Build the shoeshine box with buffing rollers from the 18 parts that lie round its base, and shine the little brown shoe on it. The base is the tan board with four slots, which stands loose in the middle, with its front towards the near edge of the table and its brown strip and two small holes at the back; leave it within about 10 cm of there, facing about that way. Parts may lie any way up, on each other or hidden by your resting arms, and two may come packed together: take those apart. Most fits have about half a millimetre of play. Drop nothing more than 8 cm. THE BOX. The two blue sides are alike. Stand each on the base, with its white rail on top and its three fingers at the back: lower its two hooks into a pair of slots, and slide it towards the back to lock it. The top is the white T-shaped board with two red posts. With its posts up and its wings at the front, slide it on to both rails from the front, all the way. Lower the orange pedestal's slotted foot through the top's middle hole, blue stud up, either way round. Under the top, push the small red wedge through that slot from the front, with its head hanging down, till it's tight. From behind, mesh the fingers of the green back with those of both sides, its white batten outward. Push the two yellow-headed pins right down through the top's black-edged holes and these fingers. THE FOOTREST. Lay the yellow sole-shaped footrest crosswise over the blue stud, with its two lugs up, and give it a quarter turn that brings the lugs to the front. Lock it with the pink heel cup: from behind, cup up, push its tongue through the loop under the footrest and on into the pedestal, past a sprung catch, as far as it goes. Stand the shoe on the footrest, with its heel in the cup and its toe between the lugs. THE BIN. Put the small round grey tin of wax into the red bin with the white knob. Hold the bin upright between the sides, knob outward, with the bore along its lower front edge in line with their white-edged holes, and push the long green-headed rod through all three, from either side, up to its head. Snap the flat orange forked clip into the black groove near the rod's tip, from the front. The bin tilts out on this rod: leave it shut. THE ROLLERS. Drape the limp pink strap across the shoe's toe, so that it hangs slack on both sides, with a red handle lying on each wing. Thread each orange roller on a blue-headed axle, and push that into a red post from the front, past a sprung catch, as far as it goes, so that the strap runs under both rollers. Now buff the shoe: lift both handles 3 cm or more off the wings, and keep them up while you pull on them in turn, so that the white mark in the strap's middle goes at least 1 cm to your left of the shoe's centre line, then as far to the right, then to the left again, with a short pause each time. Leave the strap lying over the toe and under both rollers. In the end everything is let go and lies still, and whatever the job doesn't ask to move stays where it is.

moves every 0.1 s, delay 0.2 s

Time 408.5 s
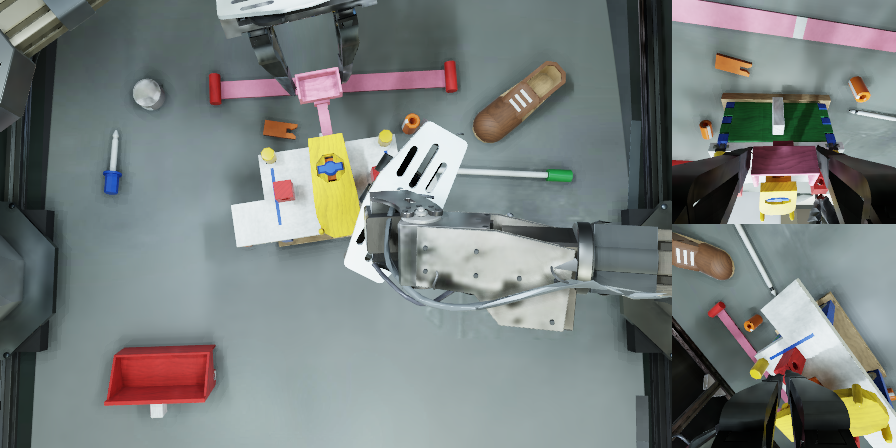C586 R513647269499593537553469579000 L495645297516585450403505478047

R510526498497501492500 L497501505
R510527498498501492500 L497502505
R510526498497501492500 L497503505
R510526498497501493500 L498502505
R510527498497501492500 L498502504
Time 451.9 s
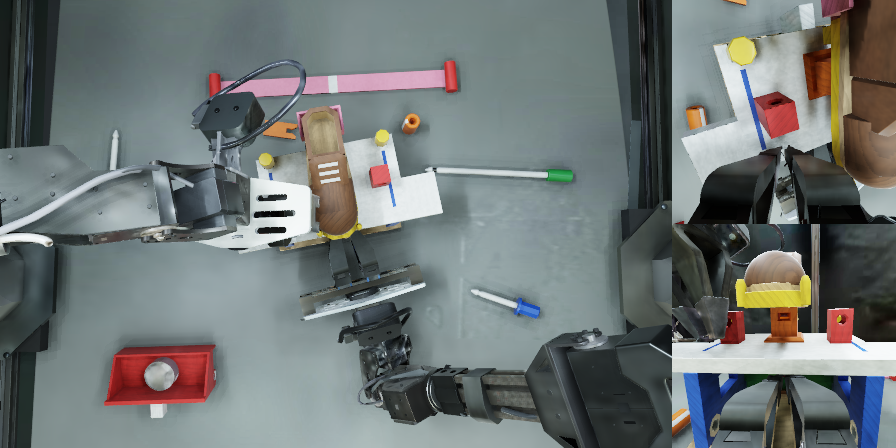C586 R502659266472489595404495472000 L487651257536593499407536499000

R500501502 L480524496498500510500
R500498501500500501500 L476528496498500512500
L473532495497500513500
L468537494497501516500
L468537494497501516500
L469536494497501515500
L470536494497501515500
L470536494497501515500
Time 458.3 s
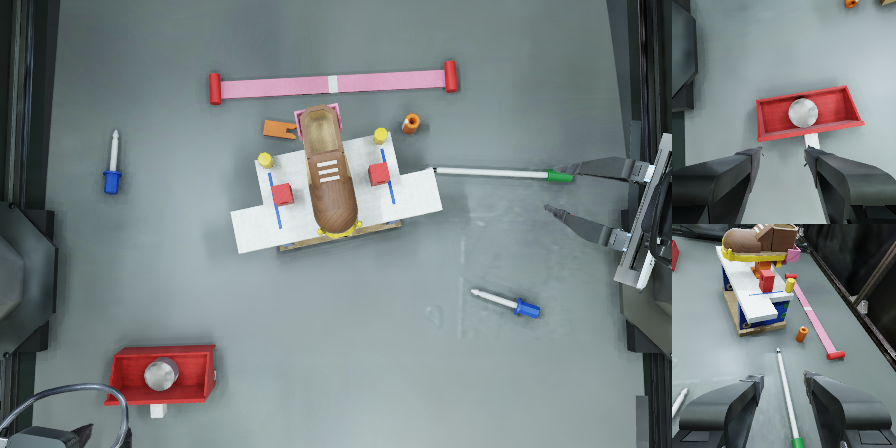C586 R559644273424557533475522405034 L437651198504588547401499511032

R527524507481494462500 L527528509505489498500
R522534506476494462500 L513529517503493500500
R513545504474496468500 L501518512502497500500
R506552503476498474500 L496509508
R500547499483498484500 L496501505
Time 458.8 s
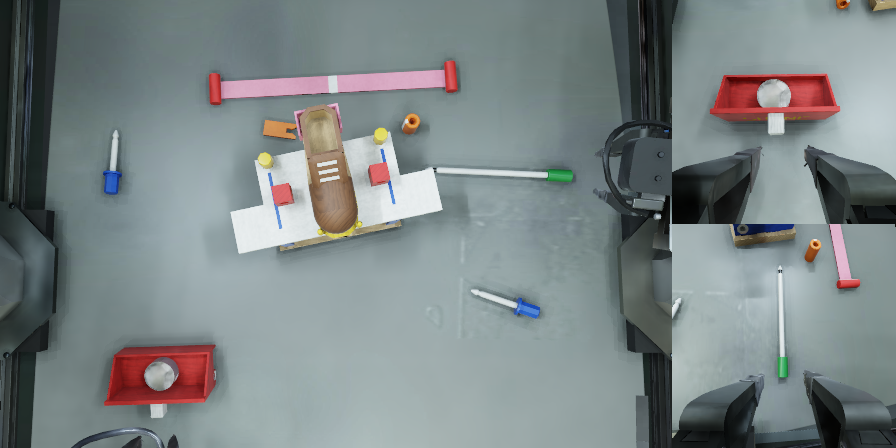C586 R573655278461591515491512401034 L447662195502582557400503499032

R497540497490498492500 L497497504501499500500
R496524497495499497500 L496498504
R498514495496499498500 L496498504
R498507496496499498500 L496498504
R499505496496500498500 L496498505
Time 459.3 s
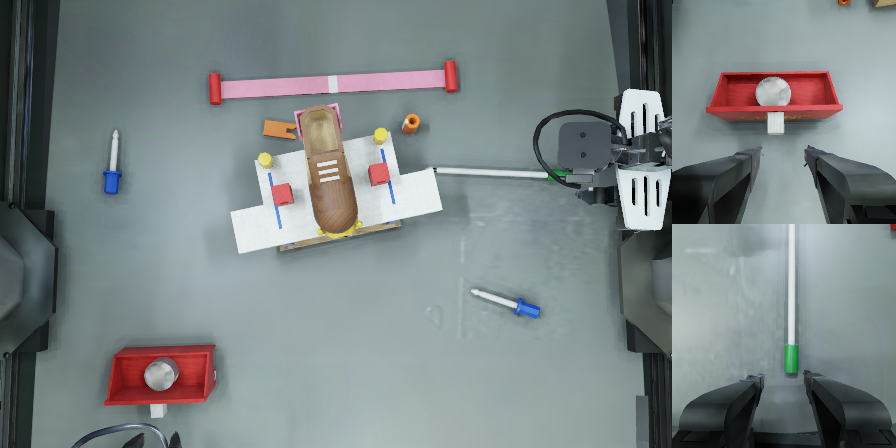C586 R574670279478598500492498400034 L447663195502582557400503499032

R499505496496500498500 L496497504
R499505497497500499500 L497498504
R499505497497499499500 L497498503
R498504496496499499500 L498498502
R499505496496499499500 L498498502
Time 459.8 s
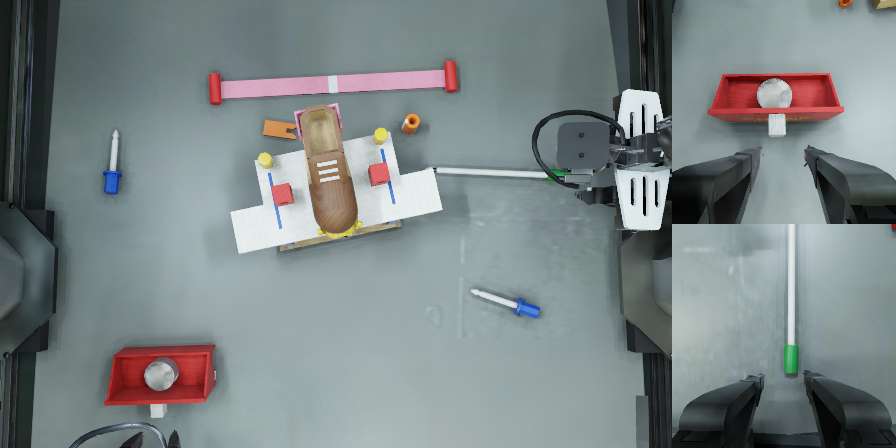C586 R574670279478598500492498400034 L446663195502582558400503499032

R498504496496500499500 L498498502
R499505496496500498500 L498499502
R499505496496500498500 L498498502
R499505497496500499500 L499499501
R499505496496500499500 L498499502
R499504497497500499500 L498499502
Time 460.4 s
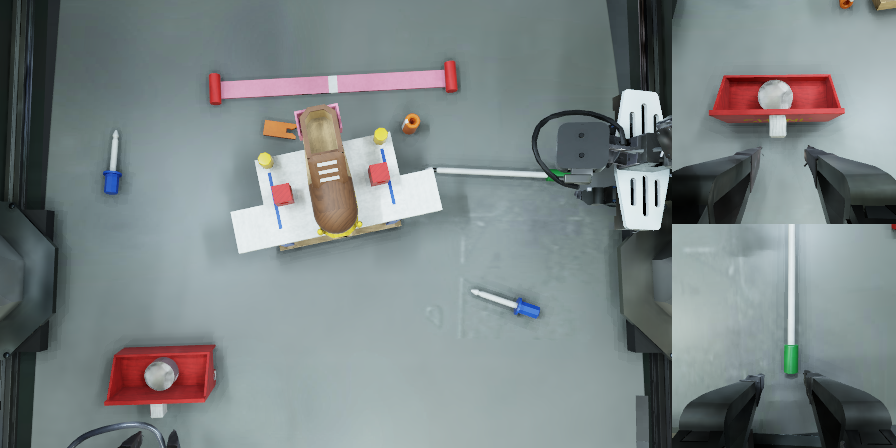C586 R574670279478598500492498400034 L446663196502582558400503499032

R499505496496499498500 L498499502
R499505496496499498500 L499500501
R500505496496499498500
R499504497497500499500
R499504497497500499500
R499505497497500498500
R499505497496500498500
R499505496496499499500
R498504496497499499500
R498504497497500499500
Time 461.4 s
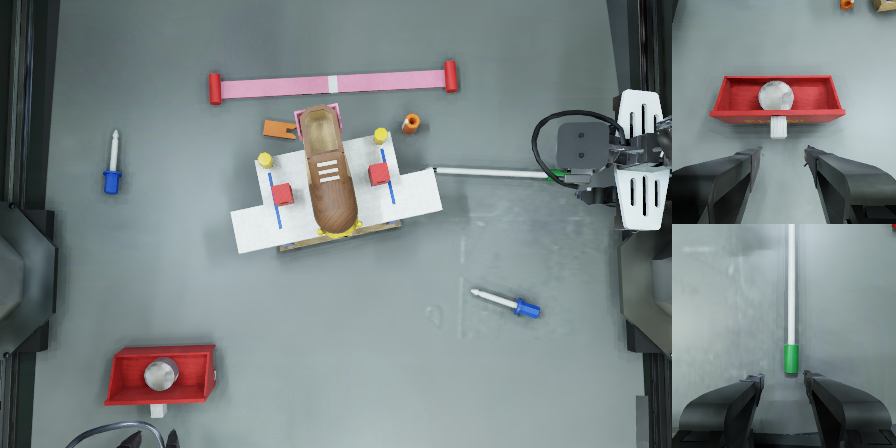C586 R574670279478598500492498400034 L446663196502582558400503498032

R499505496496500499500
R499505497496500499500
R499505497496500499500
R499504497497499498500
R499504497497499498500
R499505497497500498500
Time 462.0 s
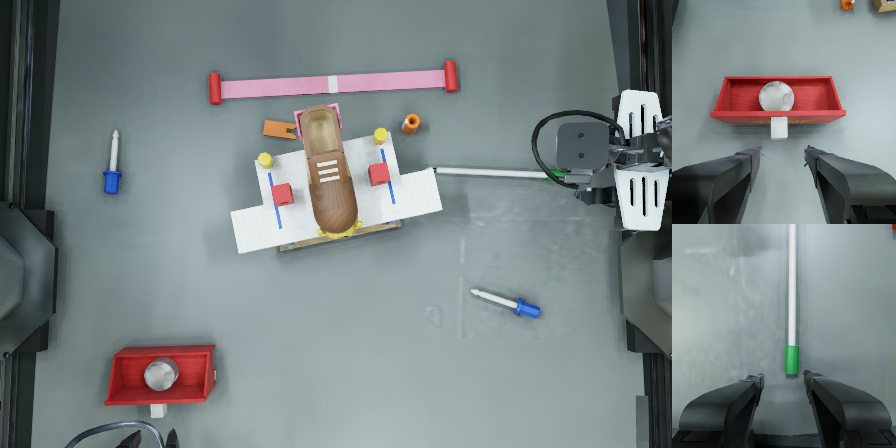C586 R574670279478598500492498400034 L446663196502581558400503498032

R499504496496500499500
R498504496496500499500
R498512500497501499500 L497506508502500502500
R497519503497502499500 L495511517504500503500
R496523500497501499500 L497515518504500502500
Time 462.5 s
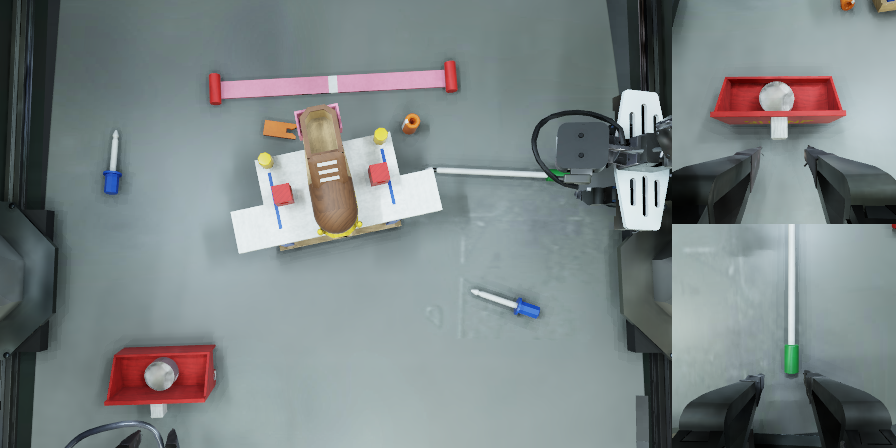C586 R574670279478598500492498400034 L446663196501581558400503498032

R496524496497500498500 L500515515
R496521495497499498500 L501514511
R497519494496499498500 L501513510
R499514494496499498500 L501511507
R500511493496500498500 L501507505
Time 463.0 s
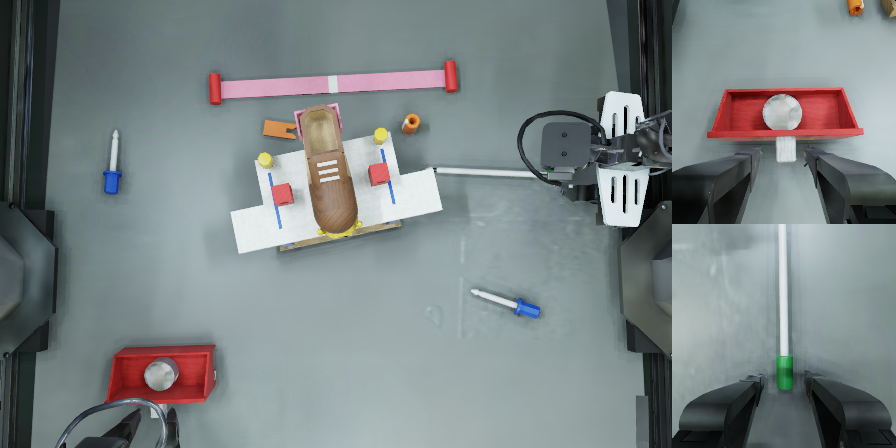C586 R572677281478598501491499400034 L444668202501580560400502499032

R500507495496500499500 L501504502500499501500
R501506495497500499500 L502502500499500500500
R502506495496500498466 L502502500499500500467
R501506495496500498466 L502502500500500500467
R501505495497500498480 L501502501500500501481
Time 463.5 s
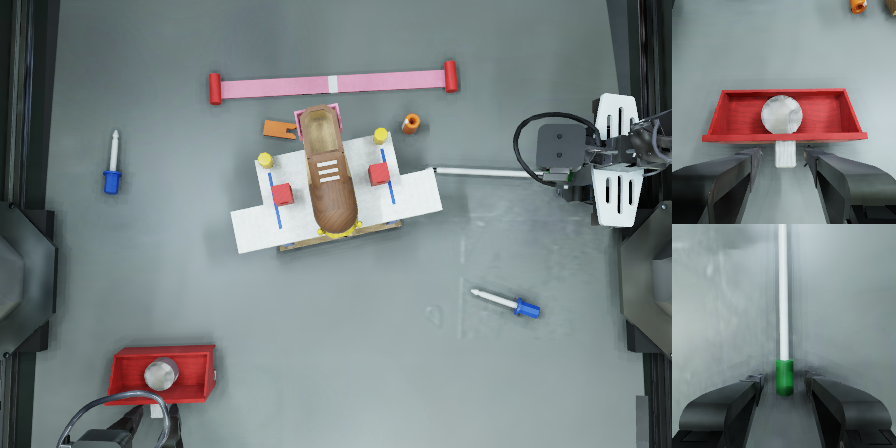C586 R572678281478597501491499400028 L444669202500580560400502498026

R501506495497500498486 L501501501500500501485
R501506496497500498486 L501501501500499500485
R500505496496500498486 L501501501500499500485
R500505495496500499490
R501506495496500499490
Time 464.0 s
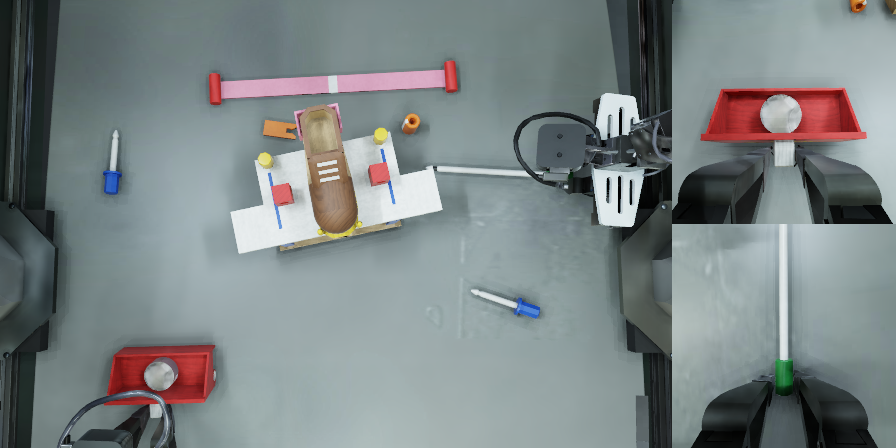C586 R572678281478598502490499400015 L445669202501580560400502498016

R500495497497499499490 L501488500
R500486498497499499490 L502474500
R493482497497492500490 L517466507
R486483495497485501490 L532464513498499499490
R480491493497481501490 L548477523497498499490
R476498491497480501490 L557488528497497498490
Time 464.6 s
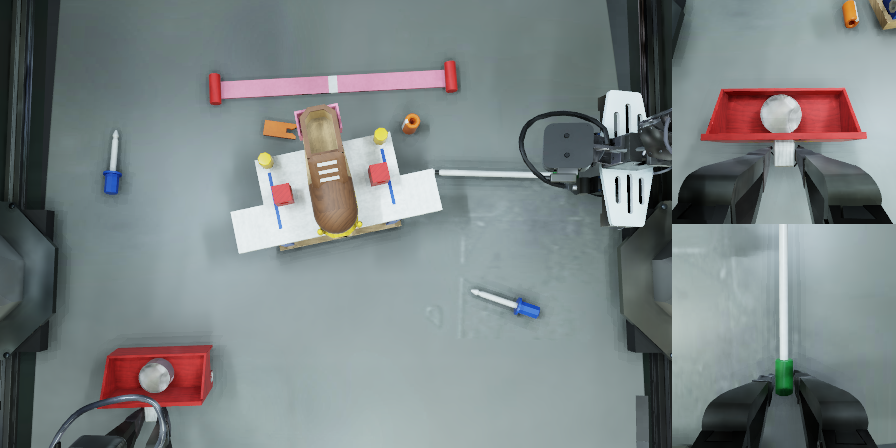C586 R571673280477597500496499400015 L447661204499580560400501498016

R476506492497486500490 L561493530497497498490
R479511494497492500490 L561496530497498498490
R486510496497497500490 L562496530497498498490
R491507497 L562495530497498498490
R496504498 L562494530497497498490
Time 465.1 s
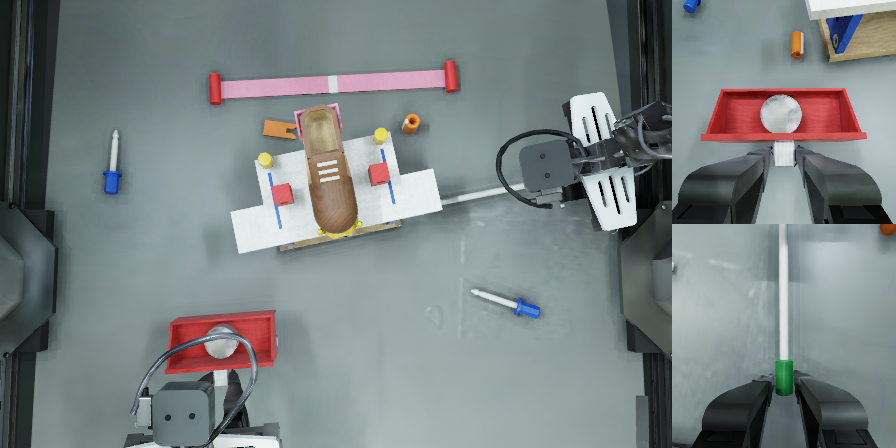C586 R564673277476597494516498401015 L470656216497583556400501493016

R498504497497499499490 L561494531497497498490
R498504497497499499490 L560494530497498498490
R498505497497500498490 L558494529497498498490
R498504497 L547500526497498498490
R498504497 L535508523498499498490
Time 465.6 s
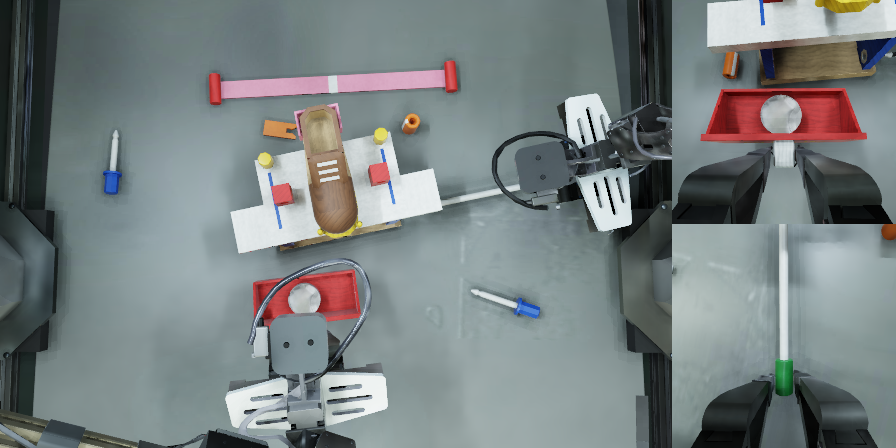C586 R563673277476597494517499401015 L495655229495586551401502488016

R497504497497499499490 L520516518
R497504497 L510520514500500499490
R497504497 L505513508
R497504497497499499490 L503507504
R497504497 L503500501
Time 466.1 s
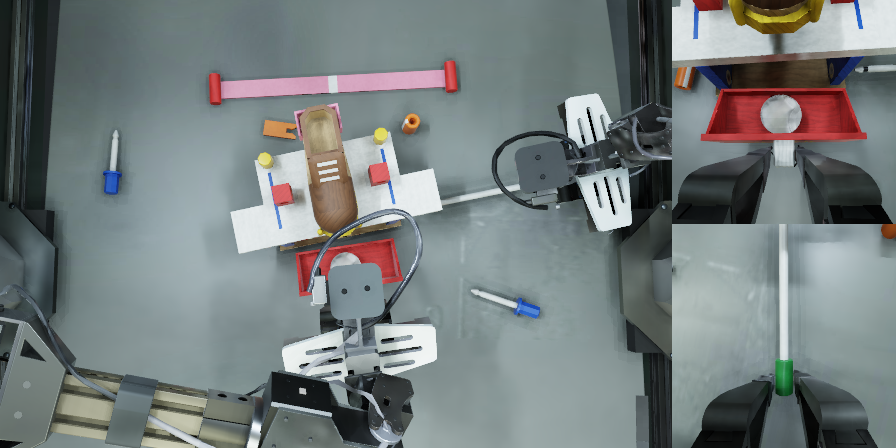C586 R563673277476597494517498401015 L505661238494587549401502486016

R498504498 L504496500501501498490
R498504497497500499490 L504496500
R497504497 L504496500
R497504497 L503497500
R498504497497500499490 L503497500
R498504497497500499490 L503497499
R498505497497500498490 L502497499
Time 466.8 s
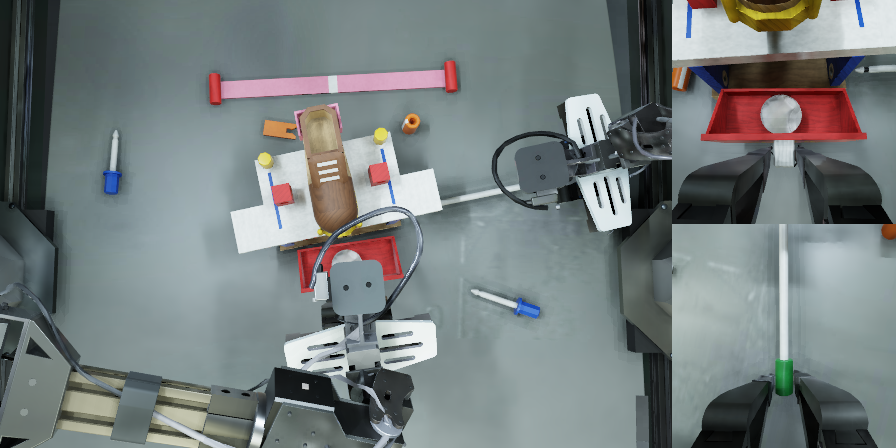C586 R563673277476597494517499401015 L505661238495587549401502486016

R497504497497500499490 L502497499
R498505497497499499490 L502497499
R498504497 L502497499
R498504497497500499490 L502497499
R498504497497500499490 L502497499
R498504497497500499490 L502497499
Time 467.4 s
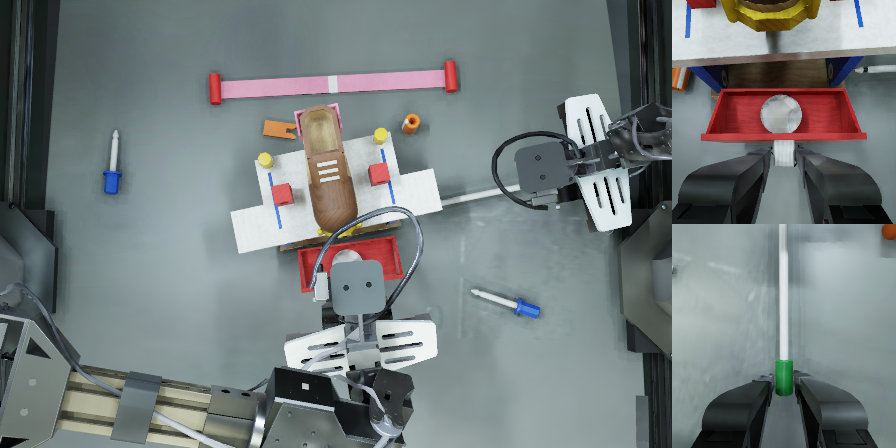C586 R563673277476597494517498401015 L505661238495587549401502486016

R498504497497500499490 L502497499
R498504497497500499490 L502497499
R497504498 L501497499
R498504497497500499490 L502497499
R498503499 L502497500
R498502499 L502497499
R498502499 L502497499
R498502499 L501497499
R498502499 L502497499
R498503499 L501497499
R498501500 L502497499
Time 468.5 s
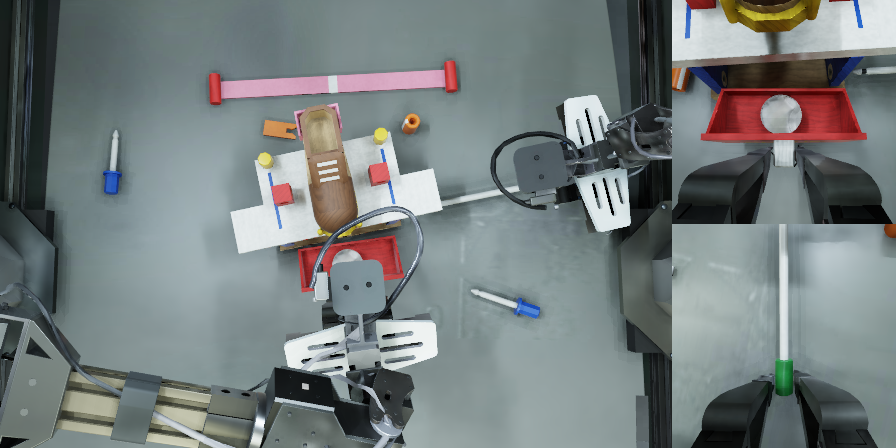C586 R563674277476597493516497401015 L505661238495587549401502486016

L501497499
L501497499
L501497499
L500498501500501500490
L497499503
L496499506500500501490
L498497505
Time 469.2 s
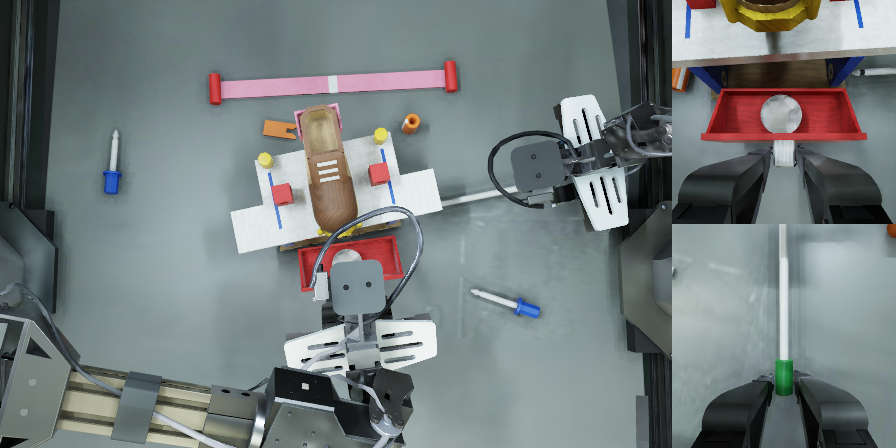C586 R562674277477597492517496401015 L505662238495587549401502486016

L500494507
L499494509
L497494508
L496493508
L497494510500499499490
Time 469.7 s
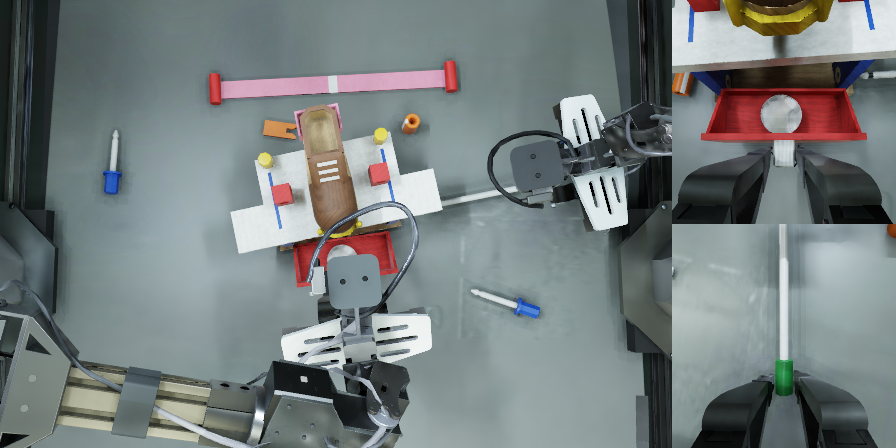C586 R562674277477597492517496401015 L504662240494587549401501486016

L498495512500497499490
L499497514500496500490
L500499515500495501490
L501500515500494501490
L502500517501494501490
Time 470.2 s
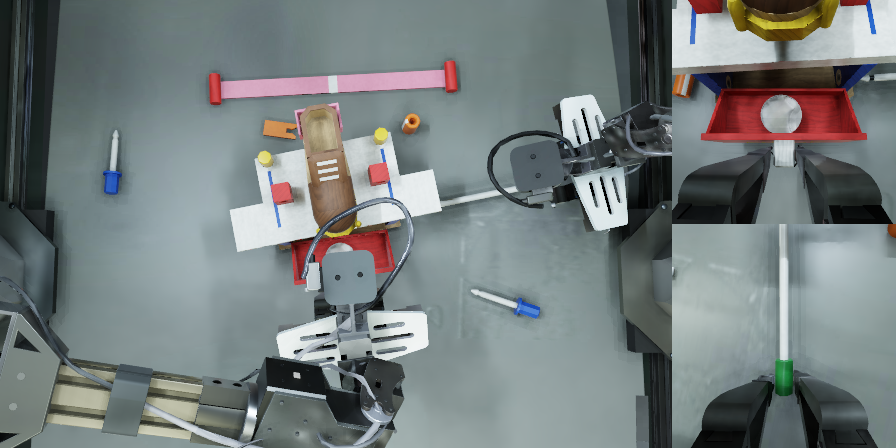C586 R562674276477597492517496401015 L503662240494587549401501486016

L502501516501495500490
L502499512501497499490
L501497509
L500496508
L500496509
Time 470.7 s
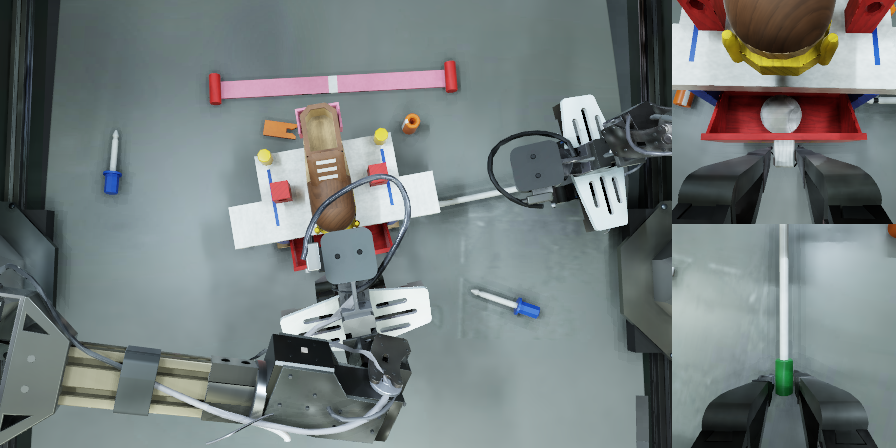C586 R562674276477597492517496401015 L503662246491587549402501479016

L499497510
L499497511
L499497512
L499498512
L499498513
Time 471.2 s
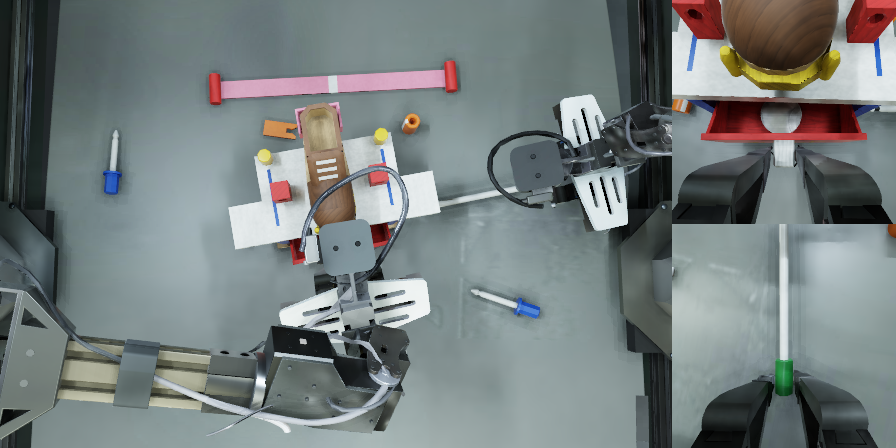C586 R562674276477597492517496401015 L503662248490586549402501479016

L499498513
L499498513
L498498514
L498498514
L499497512
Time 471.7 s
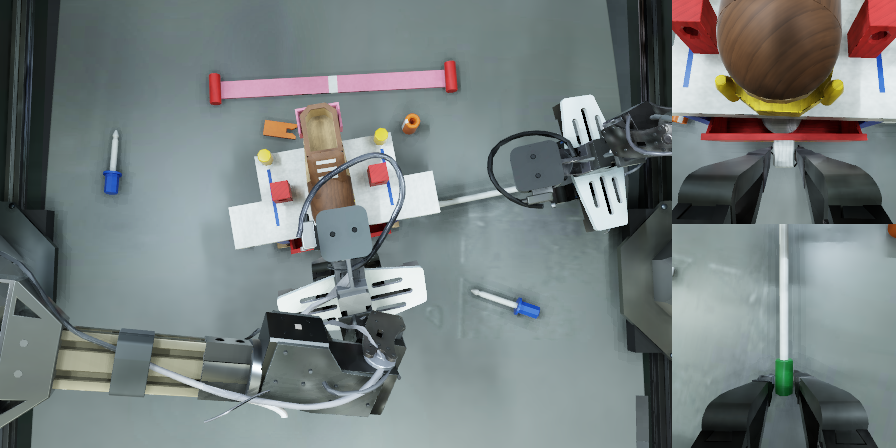C586 R562674276477597492517496402015 L502663251491586549402501479016

L499497508
L500497506
L500497505
L500497505
L500497505
L500497504
L500497505
L500497504
L500497505
L500497505
L500497505
L500497504
L500497504
L500497504
L501497504
L500497505
L500497504
L500497504
L500497504
L500497503
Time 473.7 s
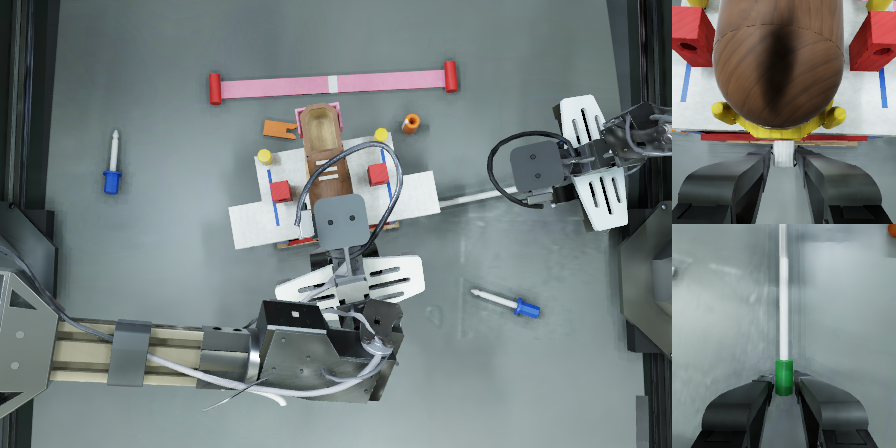C586 R562674276477597492517496402015 L502663253490586549402501479016

L500498502
L500497502
L501497503
L501497503
R497497499502501500490 L501496500499502499490
R494495500503502501490 L501493498498504498490
R491495497 L500494499498504498490
R491498495500501500490 L500495498498504498490
R493499496 L500497499498502499490
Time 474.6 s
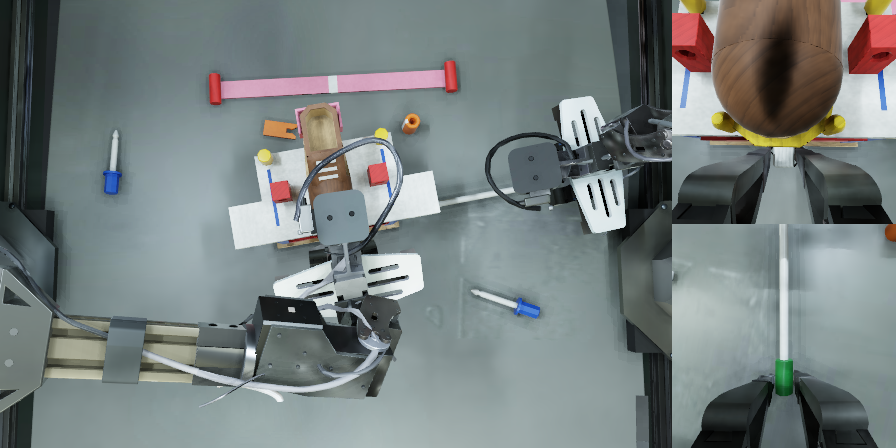C586 R561673276477597494516497401015 L501662254492587548402501481016

R496499499 L501496499
R499500500 L501499500
R500500500 L501500500500500500490
hold
hold
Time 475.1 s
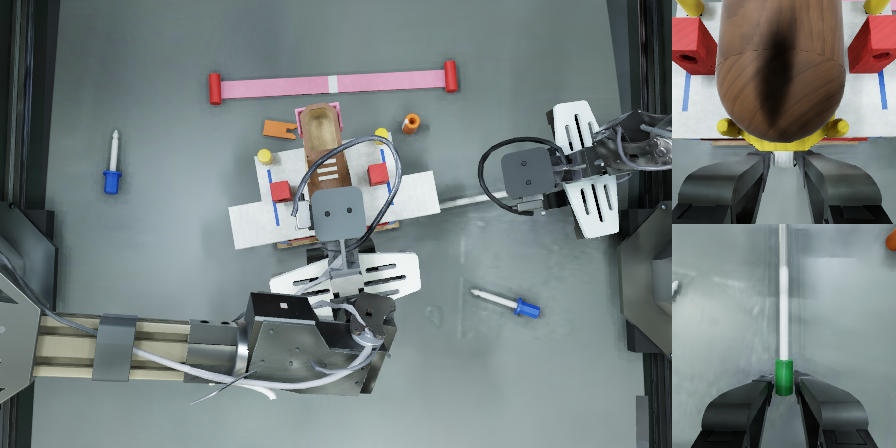C586 R560673275477597494515497401015 L501662254493588547401501483016

hold
hold
hold
L502499500
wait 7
R499499502499501501490 L499503502501499500490
R498499503497501501490 L498505504
R496499502 L498505504
R495499501 L498505503
R494499501 L499501502
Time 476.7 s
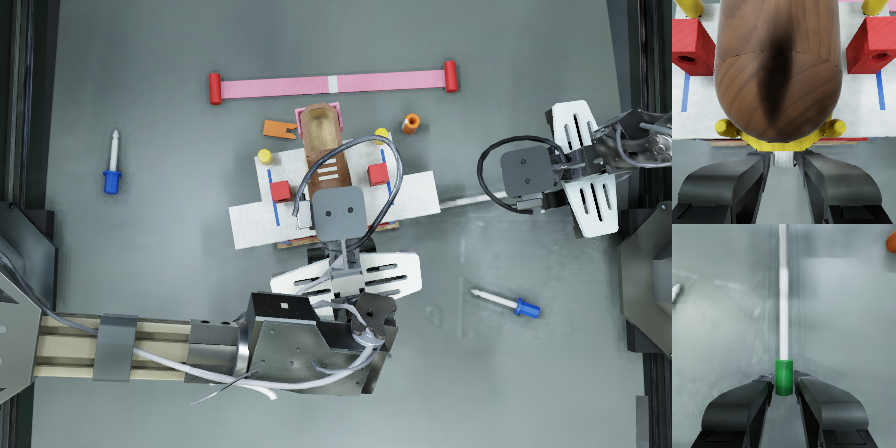C586 R559673275476597492515496401015 L501662254493588547401501483016

R494499501 L500498501500499499490
R495500500
R495500500
R496499501
R497499501
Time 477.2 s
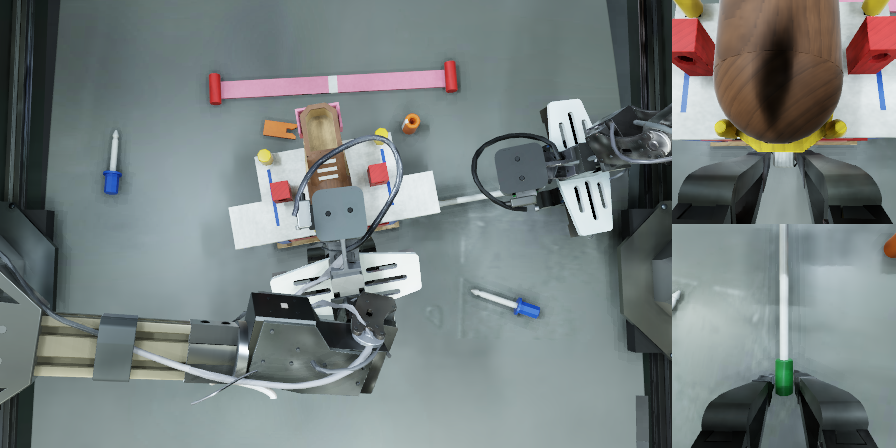C586 R558673275476597491514495401015 L501662254493588547401501483016

R499499501501500500490
R500500501
hold
hold
hold
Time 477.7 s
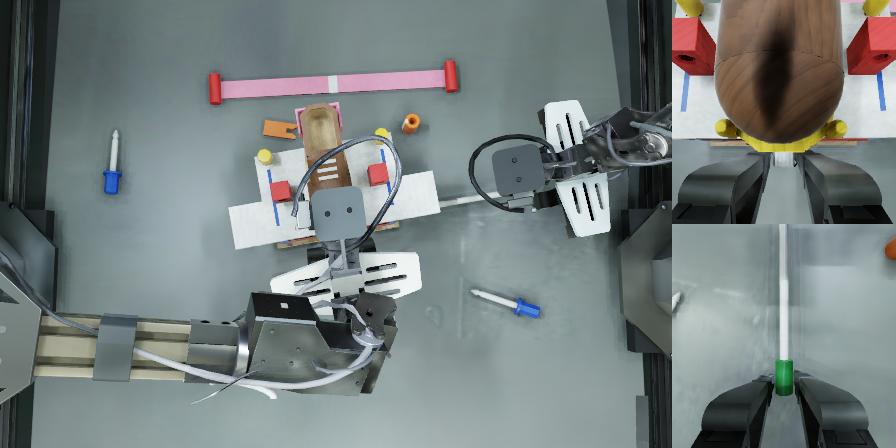C586 R557673275476597492514495401015 L501662254493588547402502482016

hold
R498499500500499500490
R495499500
R495499501
R495500500
R494499499499500499490
R493499499
R493499499498500500490
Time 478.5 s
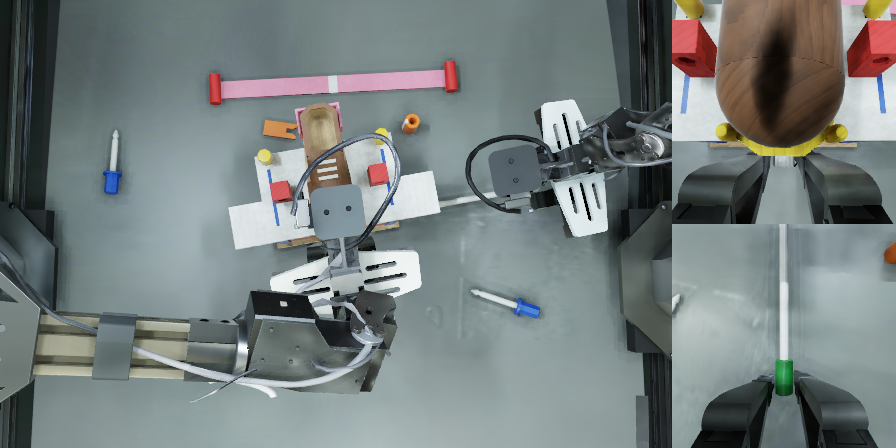C586 R556673275476597492515495401015 L501662254493588547402502482016

R494500500
R493500499
R492500500
R490499500
R490499499
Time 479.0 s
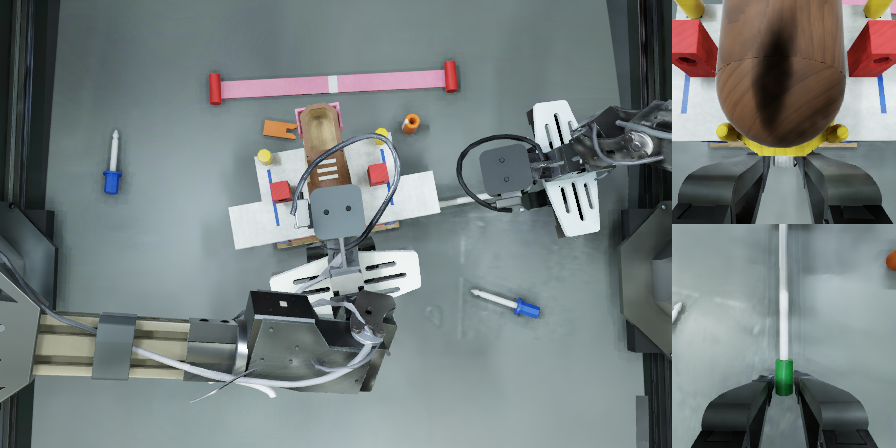C586 R554673274477597490515493401015 L501662254493588547402502482016

R489498499
R491499500
R491499499
R491499500
R490499500
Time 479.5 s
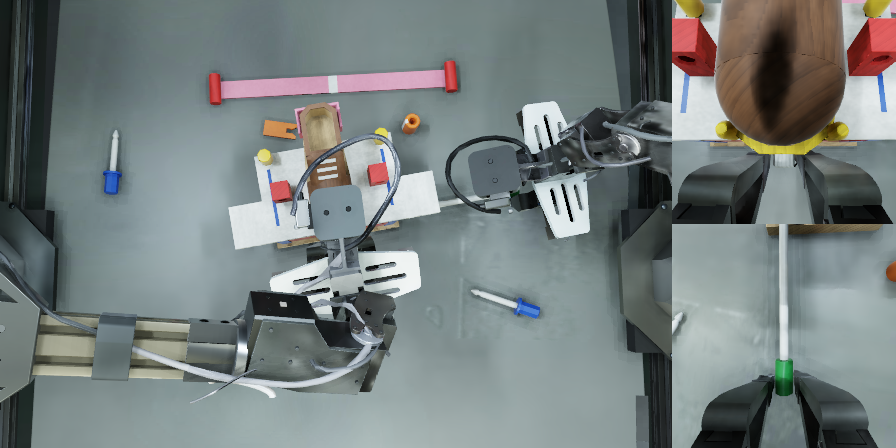C586 R551673274477597490515493401015 L501662254493588547402502482016

R492498500
R492498500
R490498500
R490499499
R491499499
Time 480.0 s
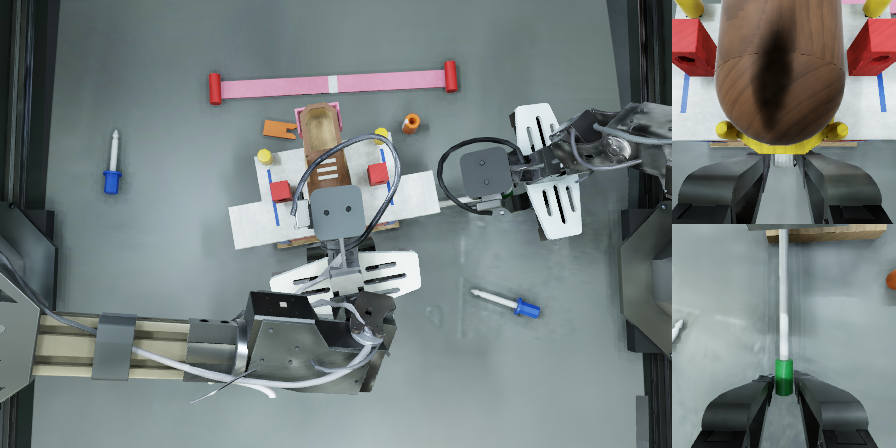C586 R549673273477597490515493401015 L501662254493588547402502482016

R491499499
R493499500
R494498501
R495498501
R496499500
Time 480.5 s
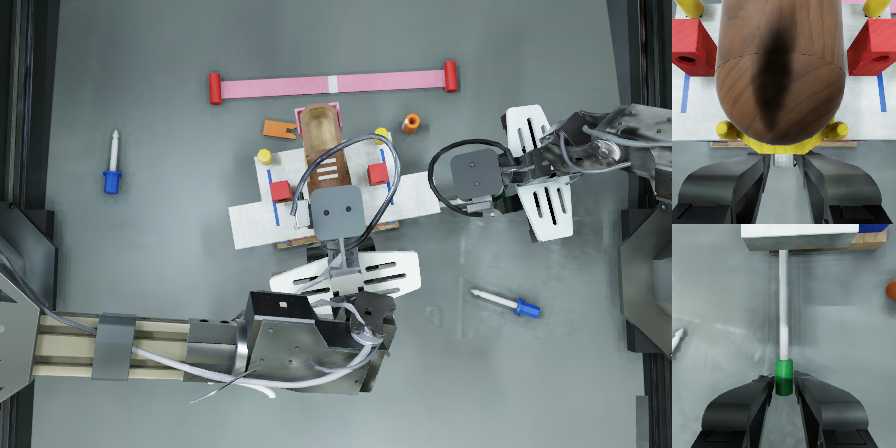C586 R547673273477597490515493401015 L501662254493588547402502482016

R497499501
R497499501
R497499500
R497498501
R497499500
R497498501
R497499501
R497499501
R497499501
R497499501
R497499500
R497499501
R498499501
R498499501
R498499501
R498498500
R498498500
R499499500
R498499500
hold
R498498501
L500501499
R498499501 L500501498
R498498500
R499498501 L500501498
R499499500 L500501498500500500514
R498499501 L500501499500500500510
L500501498500500500507
R499498501 L499502498
R499499500 L500502498
